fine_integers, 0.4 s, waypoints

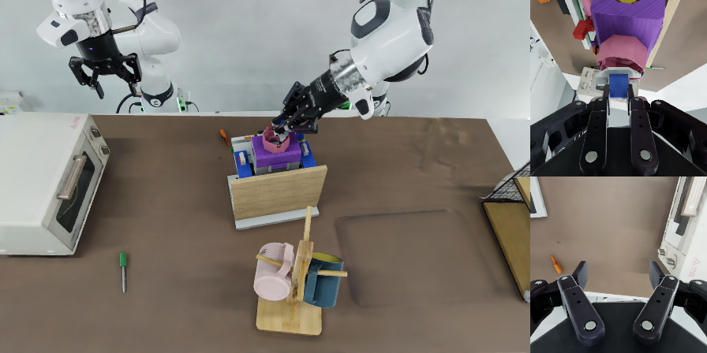R 402 -367 344, 0 0 -100, 12 -99 0, 72. L 489 19 331, 2 -71 -71, 97 18 -15, 22. Camera 1031 -35 884, -58 3 -81, 1 100 2
40184,-36654,34391,-31361,-1839,-71,7168,48887,1851,33060,15573,19866,-8086,2180

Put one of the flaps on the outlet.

40183,-36650,34399,-31365,-1839,-73,7230,48871,1944,32452,15565,19787,-8126,12
